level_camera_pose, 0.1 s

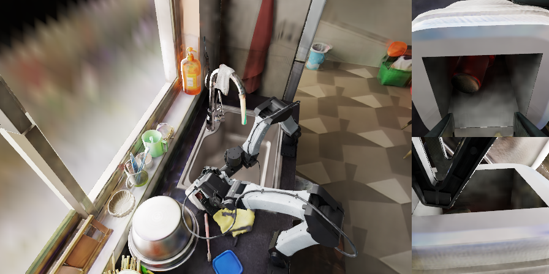R -1 901 528, -77 16 -62, -53 -70 48, 89. L 12 873 464, -33 84 43, 70 -9 71, 42. Camera 982, 0 74 68, 100 0 0
R500725382423516438447430548089 L503718366467584543570491571042

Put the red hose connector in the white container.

R500725382424516437445434550049 L505715364467584543570491571041
